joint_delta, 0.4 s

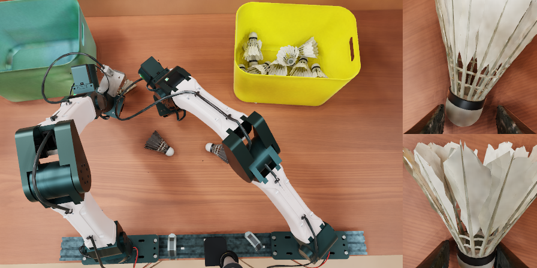R joints 44 150 131 -60 7 24, 414 110 15, 22 6 -97, 30 -95 1, 33. L joints 9 114 64 -14 9 30, 438 294 16, 46 -9 -88, -37 -93 -10, 39. Camera 23 26 908, 32 0 -95, -2 -100 -1

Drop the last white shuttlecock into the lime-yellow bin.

R495510512496497502491 L495517520507483481491
